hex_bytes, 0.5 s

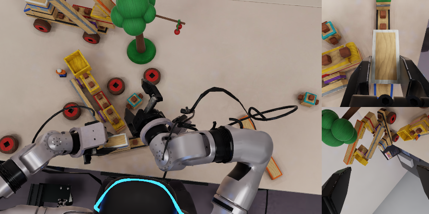R -54 677 210, -40 44 81, -45 67 -59, 80. L -126 819 134, 69 71 15, 20 1 -98, 31. Camera 917, 0 96 27, 100 0 0

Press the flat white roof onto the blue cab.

8008008008008008001077AA8138287AB7A77AAFFF
